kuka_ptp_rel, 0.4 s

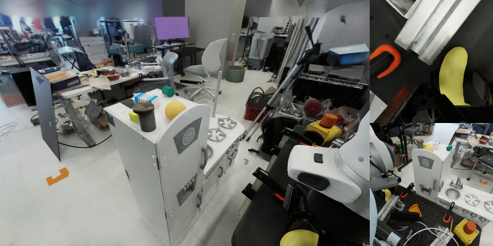R joints 29 15 2 -165 -44 180 21, 228 219 6, -1 1 -100, -81 58 1, 54. Camera 312 462 367, 59 -58 -57, -70 -71 0

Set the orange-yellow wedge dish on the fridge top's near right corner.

PTP_REL {A1 -18.57, A2 -7.80, A3 23.11, A4 -3.46, A5 20.05, A6 -5.20, A7 -15.71}
GRIP(53.5)
